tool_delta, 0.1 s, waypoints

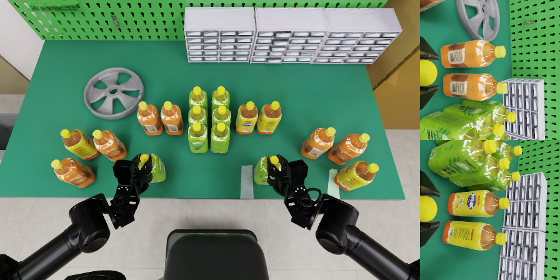R 221 810 258, -16 46 87, 98 0 19, 31. L -239 805 263, 8 45 89, 100 1 -9, 30. Camera 1034, -1 92 38, 100 1 0

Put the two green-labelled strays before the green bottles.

R519481506498504501469 L515521504504503497470
